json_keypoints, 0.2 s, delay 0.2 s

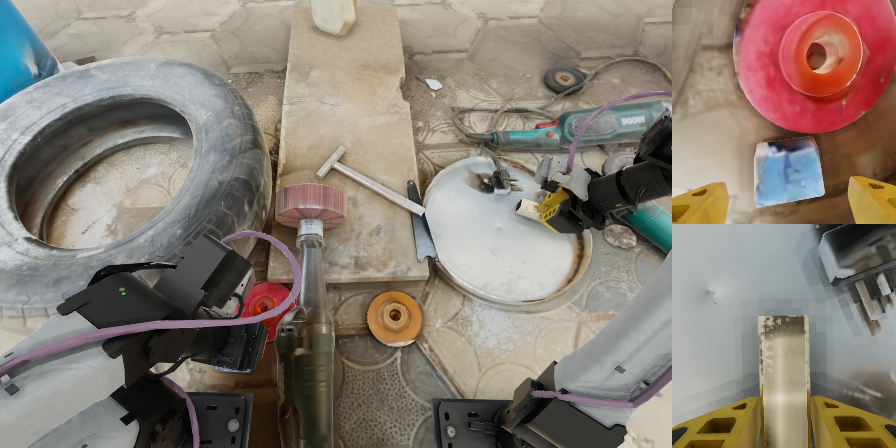R 354 -371 31, 18 44 -88, 93 -37 0, 26. L 111 165 64, 14 -7 -99, -17 -98 4, 61. Camera 2 -1 625, 48 2 -88, 2 -100 -1
{"right": {"points": [332.6, -424.2, 136.6, 332.7, -363.0, 30.9, 375.2, -379.9, 31.0]}, "left": {"points": [95.0, 172.9, 182.6, 104.2, 125.0, 65.7, 118.4, 205.1, 62.3]}}

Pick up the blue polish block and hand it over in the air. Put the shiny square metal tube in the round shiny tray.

{"right": {"points": [329.1, -421.3, 132.2, 321.3, -358.4, 26.6, 373.0, -378.5, 25.3]}, "left": {"points": [94.9, 173.6, 182.3, 103.5, 127.3, 64.5, 117.4, 208.6, 62.4]}}
